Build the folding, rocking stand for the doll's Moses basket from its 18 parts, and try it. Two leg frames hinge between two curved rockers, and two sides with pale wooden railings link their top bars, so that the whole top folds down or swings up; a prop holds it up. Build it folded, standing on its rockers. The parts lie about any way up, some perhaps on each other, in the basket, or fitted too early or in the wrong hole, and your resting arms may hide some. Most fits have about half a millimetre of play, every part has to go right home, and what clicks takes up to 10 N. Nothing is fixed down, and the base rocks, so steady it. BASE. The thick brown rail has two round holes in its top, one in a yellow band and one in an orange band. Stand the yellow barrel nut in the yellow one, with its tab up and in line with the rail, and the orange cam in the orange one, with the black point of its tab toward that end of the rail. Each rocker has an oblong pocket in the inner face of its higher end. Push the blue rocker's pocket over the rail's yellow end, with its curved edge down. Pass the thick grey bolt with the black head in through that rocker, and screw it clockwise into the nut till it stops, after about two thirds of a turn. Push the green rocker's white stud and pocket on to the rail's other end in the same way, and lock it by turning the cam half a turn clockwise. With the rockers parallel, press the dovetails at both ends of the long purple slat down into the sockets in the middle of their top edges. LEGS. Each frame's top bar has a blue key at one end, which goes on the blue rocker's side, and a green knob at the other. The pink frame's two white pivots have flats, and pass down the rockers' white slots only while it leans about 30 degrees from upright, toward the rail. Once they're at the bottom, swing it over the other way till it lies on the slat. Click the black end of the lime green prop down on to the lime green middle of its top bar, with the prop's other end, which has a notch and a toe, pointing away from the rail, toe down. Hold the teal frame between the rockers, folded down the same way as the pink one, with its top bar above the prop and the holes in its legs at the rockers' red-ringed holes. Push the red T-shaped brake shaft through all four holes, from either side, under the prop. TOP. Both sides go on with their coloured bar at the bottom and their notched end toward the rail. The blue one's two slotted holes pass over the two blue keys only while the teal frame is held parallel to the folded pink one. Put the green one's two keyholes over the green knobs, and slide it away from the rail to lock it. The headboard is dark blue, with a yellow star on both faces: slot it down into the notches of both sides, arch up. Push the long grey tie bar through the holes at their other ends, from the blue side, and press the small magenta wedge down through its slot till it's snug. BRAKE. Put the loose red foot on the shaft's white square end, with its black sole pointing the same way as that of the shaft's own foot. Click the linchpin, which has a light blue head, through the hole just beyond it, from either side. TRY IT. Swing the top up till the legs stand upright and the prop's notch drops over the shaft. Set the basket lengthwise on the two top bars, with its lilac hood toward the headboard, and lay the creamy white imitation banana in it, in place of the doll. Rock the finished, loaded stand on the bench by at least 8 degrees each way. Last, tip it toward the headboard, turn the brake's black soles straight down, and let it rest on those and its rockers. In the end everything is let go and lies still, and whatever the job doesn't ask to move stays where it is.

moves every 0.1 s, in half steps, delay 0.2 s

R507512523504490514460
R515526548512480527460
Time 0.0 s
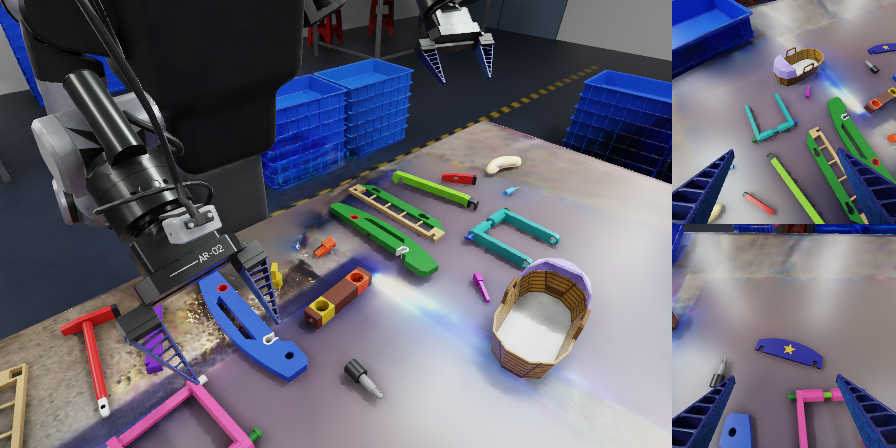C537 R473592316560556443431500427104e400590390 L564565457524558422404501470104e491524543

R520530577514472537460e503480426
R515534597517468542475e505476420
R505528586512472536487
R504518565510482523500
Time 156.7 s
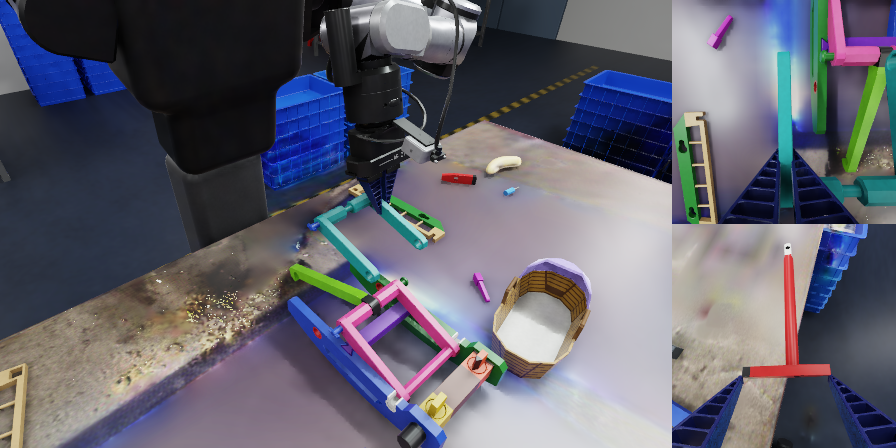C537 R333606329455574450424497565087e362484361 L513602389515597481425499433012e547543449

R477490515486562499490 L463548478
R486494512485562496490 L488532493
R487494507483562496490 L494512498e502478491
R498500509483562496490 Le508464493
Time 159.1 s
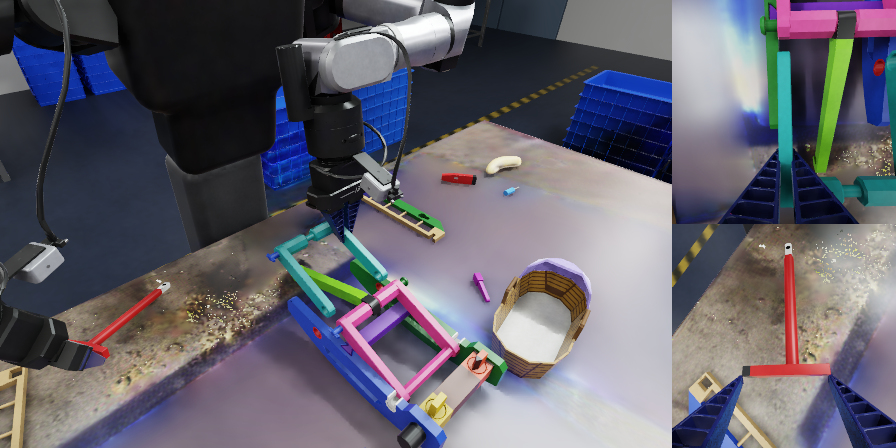C537 R413617332516586549595500470087e363527346 L502610384513598483425499433012e543534436

R609498454508540481490
R603512445508540481490
R611520438510542478490
R577540459510530485490
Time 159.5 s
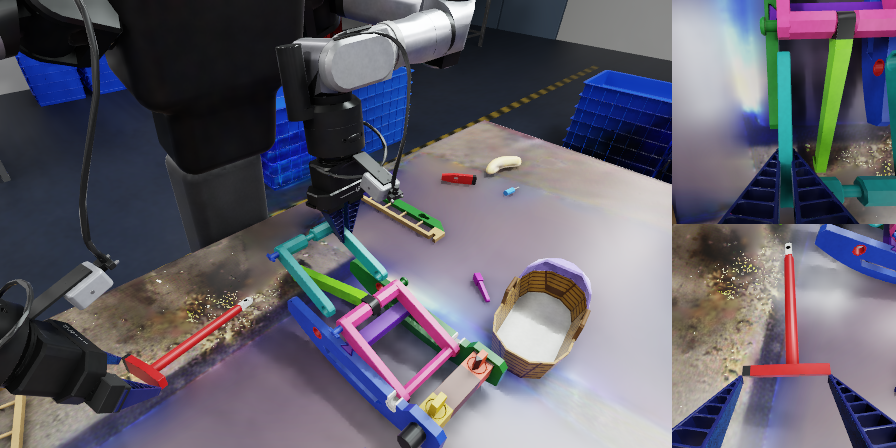C537 R441616321548577542578486439087e372531342 L502610384514598483425499433012e543533436

R537556473505516491490
R510540490503508497490
R501514496e507502498
Re503492497
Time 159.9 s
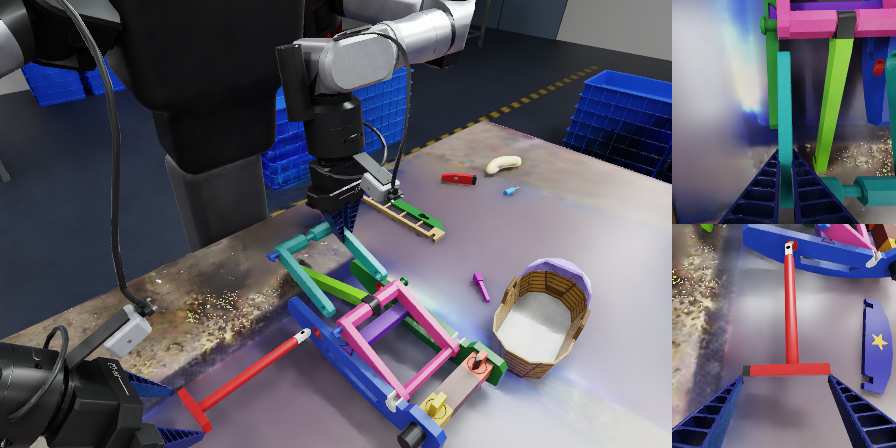C537 R452624315560571538567483428087e380538340 L502610384514598483425499433012e543532436

R496504502
R497504500
R497502500
hold
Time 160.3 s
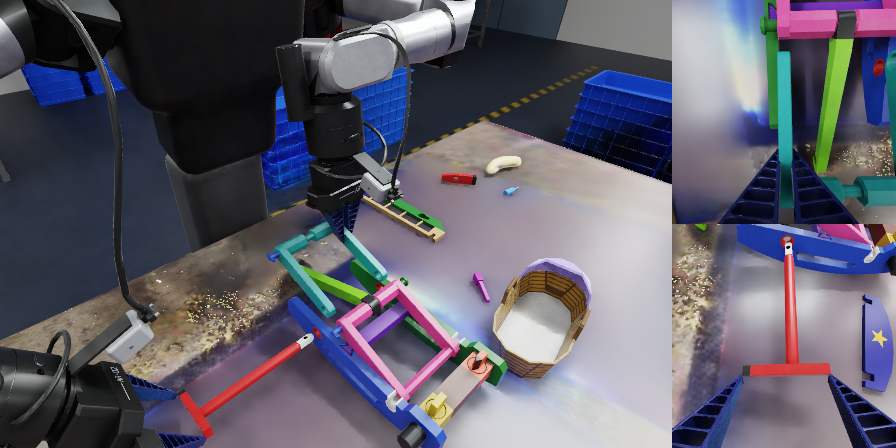C537 R452623315560571537566483427087e380538340 L502610384514598483425499433012e543532436

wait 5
L500502500502500501490
L498506499
L500508497503498503490
L498508499
